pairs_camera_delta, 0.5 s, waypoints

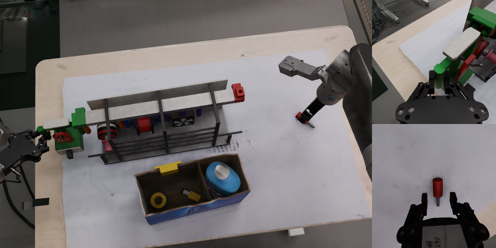R 326 -30 1058, -6 30 95, 68 -69 26, 36. L -349 25 957, 52 -55 66, 82 53 -20, 14. Camera 1030, 0 -36 -93

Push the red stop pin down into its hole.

R: position x=+0 y=+0 z=+0 grip=-1 | L: position x=+43 y=-7 z=+2 rotation rx=+0.1 ry=+0.1 rz=+0.0 grip=-14
